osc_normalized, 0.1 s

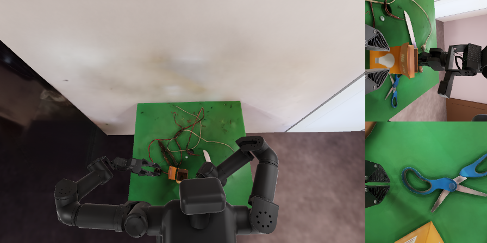R 206 -50 25, -2 1 -100, 61 79 0, 6. L 236 207 182, -11 -91 -41, -99 12 0, 30. Camera 49 49 1361, 39 2 -92, 1 -100 -1

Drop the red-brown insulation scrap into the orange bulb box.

[-0.004, 0.001, 0.115, 0.001, 0.017, -0.037, 0.97, 0.000, 0.000, 0.000, 0.000, 0.000, 0.000, 0.45]
